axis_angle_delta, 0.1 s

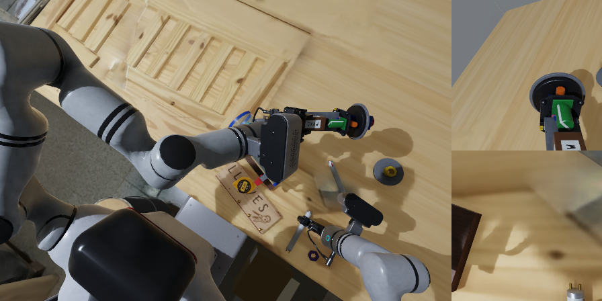R 256 -275 21, 0 26 -97, 1 -97 -26, 26. L 426 -114 266, 67 -42 -61, -74 -42 -52, 30. Camera 228 -95 763, 11 19 -97, 54 -84 -10

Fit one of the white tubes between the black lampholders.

right position: 0.0 0.0 -0.2; gripper: 2.5
left position: 0.0 0.0 0.0; gripper: 0.0
